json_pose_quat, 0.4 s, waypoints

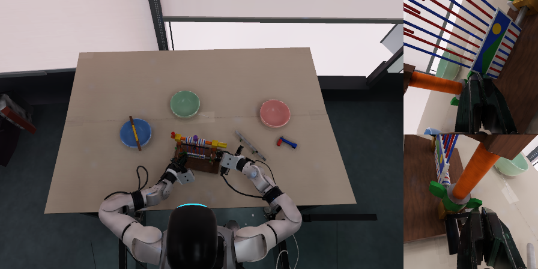R 344 -88 71, 59 68 -43, 80 -40 46, 0. L 331 51 67, 82 -50 -27, -47 -31 -83, 0. Camera -1 -8 1077, 39 -1 -92, -1 -100 0
{"right": {"position": [0.344, -0.088, 0.071], "rotation": [0.087, -0.650, -0.542, -0.525], "gripper": 0.000}, "left": {"position": [0.331, 0.051, 0.067], "rotation": [0.146, -0.561, 0.568, -0.584], "gripper": 0.000}}

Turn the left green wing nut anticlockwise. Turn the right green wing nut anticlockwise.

{"right": {"position": [0.344, -0.087, 0.073], "rotation": [0.089, -0.647, -0.542, -0.529]}, "left": {"position": [0.334, 0.054, 0.069], "rotation": [0.157, -0.561, 0.563, -0.586]}}
